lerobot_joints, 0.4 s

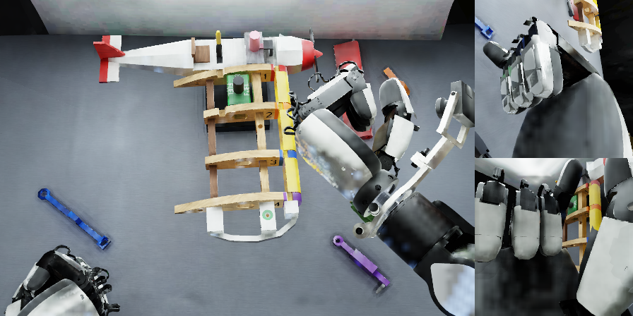R joints -35 -62 46 -144 -39 -21, 504 -97 251, 83 -28 -48, -37 -92 -10, 25, tips 38 98 69, 40 48 75, 25 72 4, 40 72 -9, 54 69 -26. L joints 95 -58 54 4 -80 136, 338 291 50, 44 11 -89, 32 -95 4, 31, tips 30 -97 70, 31 -43 70, 17 -69 6, 31 -69 -8, 46 -70 -20. Camera 169 52 745, 44 0 -90, 0 -100 0
{"right_j1.pos": -34.7, "right_j2.pos": -62.5, "right_j3.pos": 45.7, "right_j4.pos": -144.4, "right_j5.pos": -39.0, "right_j6.pos": -20.7, "right_grip.pos": 25, "right_thumb_x.pos": 38.1, "right_thumb_y.pos": 97.8, "right_thumb_z.pos": 69.2, "right_index_x.pos": 40.3, "right_index_y.pos": 48.2, "right_index_z.pos": 74.9, "right_middle_x.pos": 25.1, "right_middle_y.pos": 72.4, "right_middle_z.pos": 4.1, "right_ring_x.pos": 39.5, "right_ring_y.pos": 72.3, "right_ring_z.pos": -8.6, "right_little_x.pos": 54.5, "right_little_y.pos": 68.8, "right_little_z.pos": -25.6, "left_j1.pos": 95.3, "left_j2.pos": -58.0, "left_j3.pos": 54.1, "left_j4.pos": 4.2, "left_j5.pos": -79.6, "left_j6.pos": 136.1, "left_grip.pos": 32, "left_thumb_x.pos": 29.7, "left_thumb_y.pos": -97.5, "left_thumb_z.pos": 69.7, "left_index_x.pos": 31.2, "left_index_y.pos": -42.6, "left_index_z.pos": 70.1, "left_middle_x.pos": 17.4, "left_middle_y.pos": -68.8, "left_middle_z.pos": 5.9, "left_ring_x.pos": 31.5, "left_ring_y.pos": -69.0, "left_ring_z.pos": -7.6, "left_little_x.pos": 45.9, "left_little_y.pos": -69.7, "left_little_z.pos": -20.4}

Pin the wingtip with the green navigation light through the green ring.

{"right_j1.pos": -34.7, "right_j2.pos": -62.5, "right_j3.pos": 45.7, "right_j4.pos": -144.4, "right_j5.pos": -39.0, "right_j6.pos": -20.7, "right_grip.pos": 31, "right_thumb_x.pos": 38.1, "right_thumb_y.pos": 97.5, "right_thumb_z.pos": 69.2, "right_index_x.pos": 40.3, "right_index_y.pos": 48.3, "right_index_z.pos": 74.9, "right_middle_x.pos": 25.1, "right_middle_y.pos": 72.4, "right_middle_z.pos": 4.1, "right_ring_x.pos": 39.5, "right_ring_y.pos": 72.3, "right_ring_z.pos": -8.6, "right_little_x.pos": 54.5, "right_little_y.pos": 68.8, "right_little_z.pos": -25.6, "left_j1.pos": 97.0, "left_j2.pos": -57.3, "left_j3.pos": 55.4, "left_j4.pos": 5.9, "left_j5.pos": -79.0, "left_j6.pos": 137.9, "left_grip.pos": 39, "left_thumb_x.pos": 29.7, "left_thumb_y.pos": -97.1, "left_thumb_z.pos": 69.6, "left_index_x.pos": 31.1, "left_index_y.pos": -43.1, "left_index_z.pos": 69.9, "left_middle_x.pos": 17.4, "left_middle_y.pos": -68.8, "left_middle_z.pos": 5.9, "left_ring_x.pos": 31.5, "left_ring_y.pos": -69.0, "left_ring_z.pos": -7.6, "left_little_x.pos": 45.9, "left_little_y.pos": -69.7, "left_little_z.pos": -20.4}
